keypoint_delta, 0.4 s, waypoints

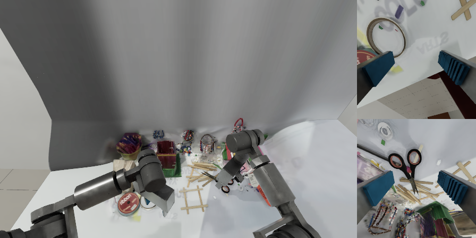R 194 662 401, -13 98 13, -71 0 -71, 74. L -86 674 293, 0 100 0, 85 0 -53, 74. Base. Camera 733, 0 63 77, 100 0 0

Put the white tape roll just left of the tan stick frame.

R500500500 L500500500500500500500500500 B520500500
